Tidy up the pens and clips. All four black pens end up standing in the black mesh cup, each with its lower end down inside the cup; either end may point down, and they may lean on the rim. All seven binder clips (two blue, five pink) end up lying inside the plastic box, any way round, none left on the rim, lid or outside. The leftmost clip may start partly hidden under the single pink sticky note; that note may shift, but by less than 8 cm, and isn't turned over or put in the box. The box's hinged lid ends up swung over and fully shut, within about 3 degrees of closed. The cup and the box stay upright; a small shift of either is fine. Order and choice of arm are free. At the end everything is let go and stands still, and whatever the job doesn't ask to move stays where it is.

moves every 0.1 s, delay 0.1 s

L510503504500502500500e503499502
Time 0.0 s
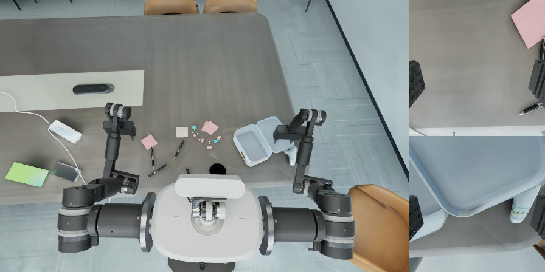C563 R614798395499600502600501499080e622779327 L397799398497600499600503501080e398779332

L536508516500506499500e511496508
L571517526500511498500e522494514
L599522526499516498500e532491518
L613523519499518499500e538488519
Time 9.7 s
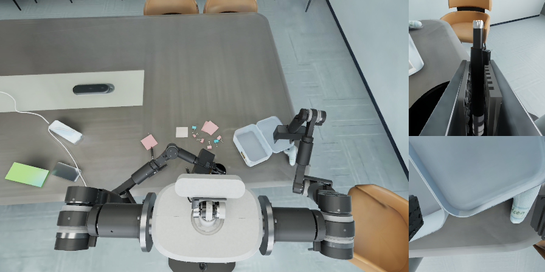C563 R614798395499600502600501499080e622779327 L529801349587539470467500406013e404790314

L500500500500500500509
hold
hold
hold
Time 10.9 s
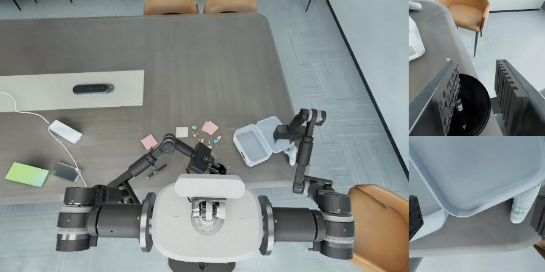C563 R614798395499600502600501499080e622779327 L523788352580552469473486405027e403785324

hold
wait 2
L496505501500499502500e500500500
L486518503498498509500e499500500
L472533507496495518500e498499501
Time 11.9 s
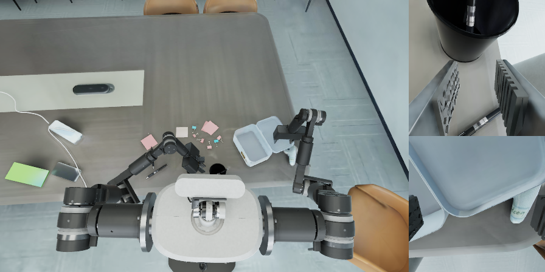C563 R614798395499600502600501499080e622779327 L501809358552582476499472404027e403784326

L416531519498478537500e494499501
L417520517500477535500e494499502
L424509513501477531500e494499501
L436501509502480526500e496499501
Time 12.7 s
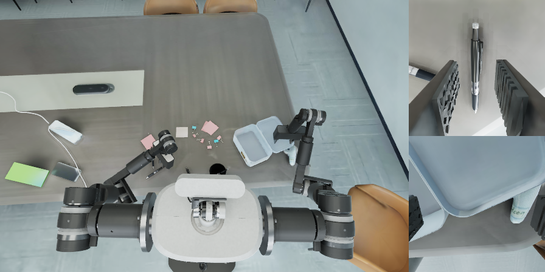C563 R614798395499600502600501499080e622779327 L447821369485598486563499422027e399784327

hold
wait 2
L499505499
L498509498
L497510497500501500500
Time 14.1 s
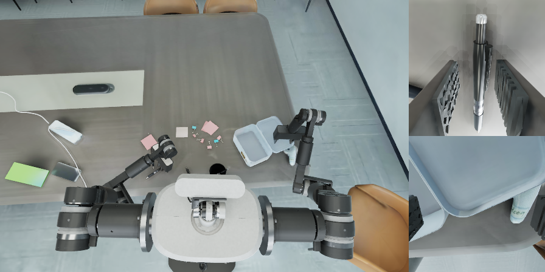C563 R614798395499600502600501499080e622779327 L445830367484598487562500422027e396786322

L499503499
L499501500500500500473
L499500500500500500473e505503496
L500501500500500500489e506503495
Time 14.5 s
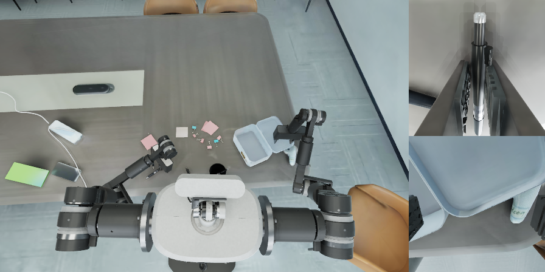C563 R614798395499600502600501499080e622779327 L444831367484598487562500422010e396786321

L501501499499500500492
L506490500499502497492
L512481500499504495492
L525476500498506491492
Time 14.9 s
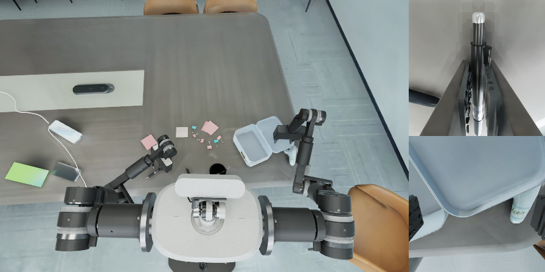C563 R614798395499600502600501499080e622779327 L446829367486598486561497421009e398787321

L536475499497509486492
L543473500497510485492
L546471500498509486492
L548469500499509485492
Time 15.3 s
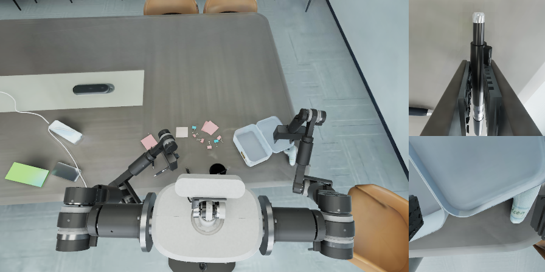C563 R614798395499600502600501499080e622779327 L461819365503598481548482414009e405785324

L547470499499509485492
L546470498499509485492
L546470497500510484492
L546470496501509484492e512492511
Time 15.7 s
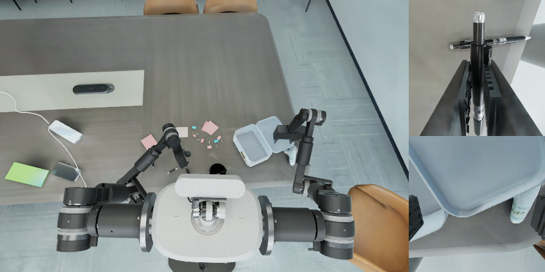C563 R614798395499600502600501499080e622779327 L481806363522595477530471409009e415783328

L545470495501508485492e508491513
L541471495502509486492
L542470494503509485492
L543470493503508484492e506492510
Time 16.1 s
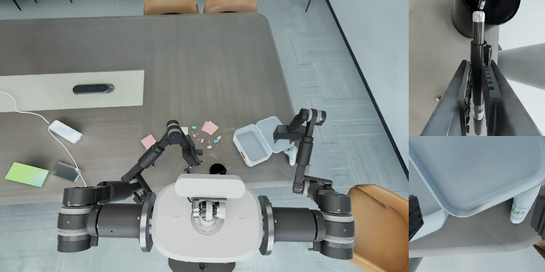C563 R614798395499600502600501499080e622779327 L500793361540588474510467406009e420780332

L544470494503508484492e501491514
L538474497505508485492
L537475497505507485492
L521486498502503492492e500496506
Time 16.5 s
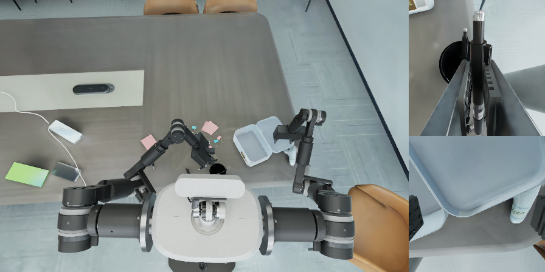C563 R614798395499600502600501499080e622779327 L519781358557577472491472404009e423777335

L505497500e493496507
L498501503
L499500502
hold
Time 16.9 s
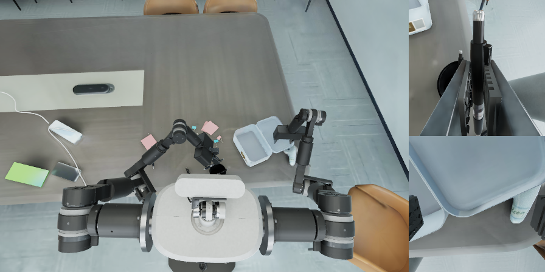C563 R614798395499600502600501499080e622779327 L523778357560574471488473404009e423776336

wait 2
L506500500503503492492
L512500499505506485492
L511502498504506485492e480509492
L511503498505505485492e478507494
L509507500506505485492
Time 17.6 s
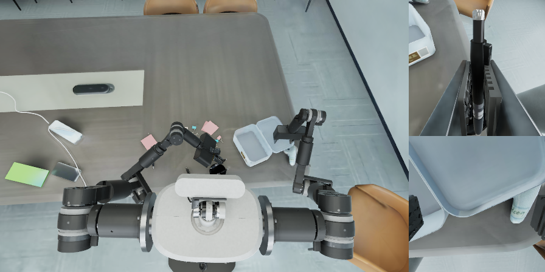C563 R614798395499600502600501499080e622779327 L528777357573562471476484404009e419780333

L509508498506505485492
L508510499504503488492
L507512498503502491492e488506492
L505513499501500496492e487502499
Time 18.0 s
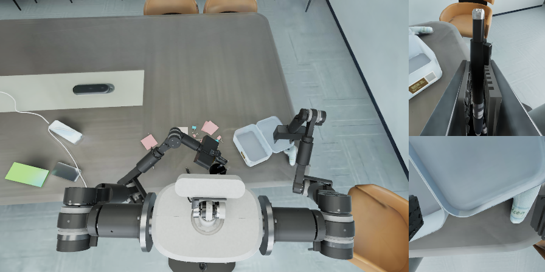C563 R614798395499600502600501499080e622779327 L532780356583548471467499405009e414783327

L501517500
L499515500
L498514500
L497514501
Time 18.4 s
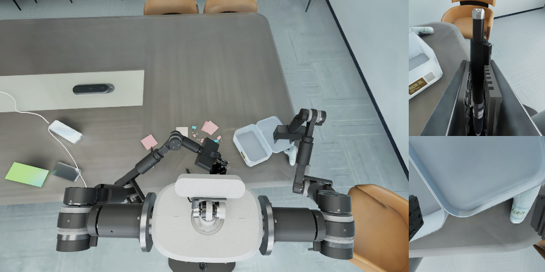C563 R614798395499600502600501499080e622779327 L533786356584546471468500405009e411784326

L497514501
L496514501e492500500
L496514501e491500500
L495515502
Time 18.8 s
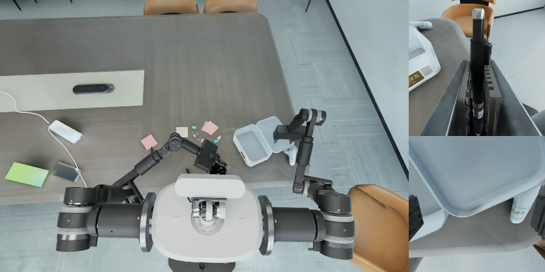C563 R614798395499600502600501499080e622779327 L532790357584546471468500405009e409785325

L496514501
L496514501
L496514501
L496512501
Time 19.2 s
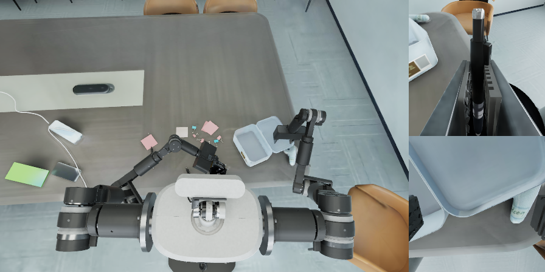C563 R614798395499600502600501499080e622779327 L530797357584546471467500406009e407786324

L496511501
L498506501500500500519
L499502500500500500519
L500500500500500500510
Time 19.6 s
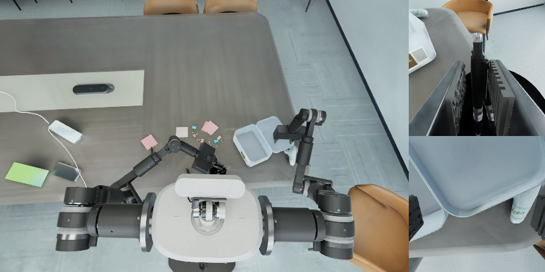C563 R614798395499600502600501499080e622779327 L529801358584546471467500406022e406786323

hold
hold
hold
L492491503
L485482505
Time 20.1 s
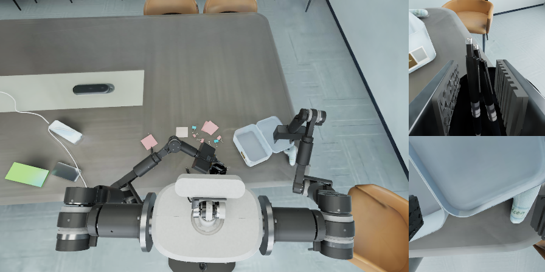C563 R614798395499600502600501499080e622779327 L529800357584546471467499406027e405786323

L476478507504502503500
L469476508508504505500
L481485506505503503500
L495496503
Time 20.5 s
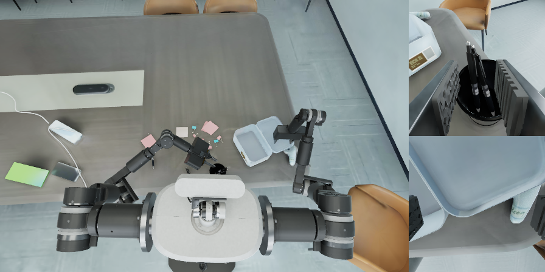C563 R614798395499600502600501499080e622779327 L519791360581551471464504407027e400783327

hold
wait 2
L496503500502501500500e497500499
L486512502506504503500e492499500
L473522504511507507500e486496503
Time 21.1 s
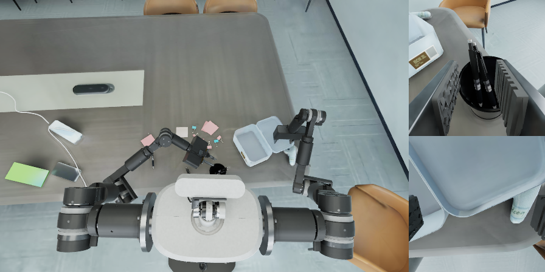C563 R614798395499600502600501499080e622779327 L517792361580553471462506408027e398782329

L460529507515511510500e480494505
L447535509518515513500e475491507
L437537512519517515500e470489508
L428535514519520517500e468487508
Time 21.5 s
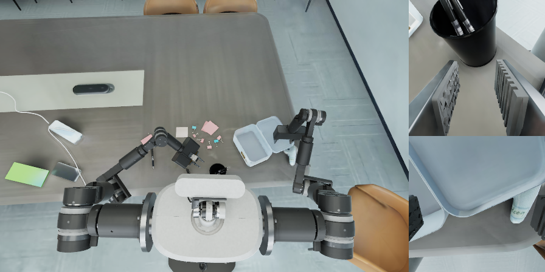C563 R614798395499600502600501499080e622779327 L498806364564571472443520421027e389780331

L420531516518522518500e467485508
L417525517516522518500e466484506
L417519516513521518500e468483505
L421512514510520517500e470483505
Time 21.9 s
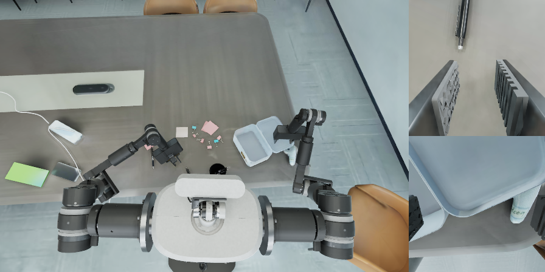C563 R614798395499600502600501499080e622779327 L464818371534591477415520451027e376774334

L429506513507518516500e474484504
L440502511504515513500e479486504
L456499508503511510500e484489502
L474499504502506506500e490494501
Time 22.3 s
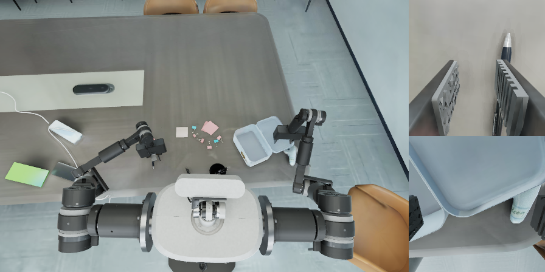C563 R614798395499600502600501499080e622779327 L437821376508598482403504477027e366768336

L491500501e496498500
L498500501
hold
hold
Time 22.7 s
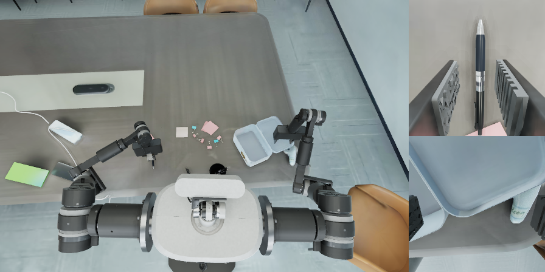C563 R614798395499600502600501499080e622779327 L432821377504598483402501481027e364767336

hold
L499506499
L499512498
L499508499
L499509498
L499512498
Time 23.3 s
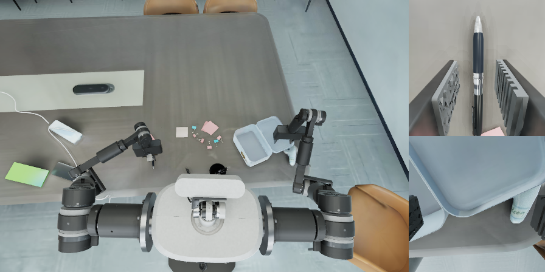C563 R614798395499600502600501499080e622779327 L432824377504598483402501481027e364768335

L499508497e504508493
L499509497e505509492
L501513497
L501508498
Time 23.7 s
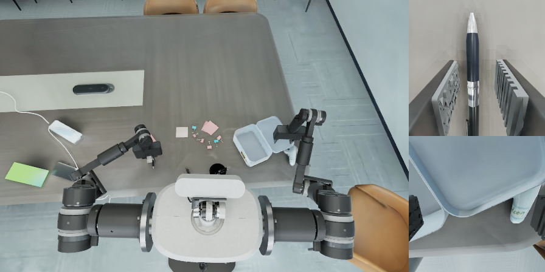C563 R614798395499600502600501499080e622779327 L431828376503599483402500481027e365770332

L500505498
L500506499
L500506498
L500504499
